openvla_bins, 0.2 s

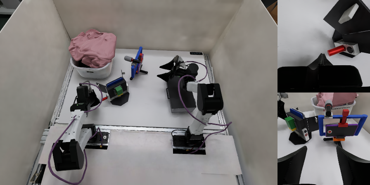R 141 -141 975, -96 -28 7, 28 -83 49, 70. L -276 50 1001, 7 -27 96, 93 -34 -16, 0. Camera 988, 2 -48 -87

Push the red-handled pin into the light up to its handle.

128 128 128 128 128 128 209 128 128 128 128 128 128 0
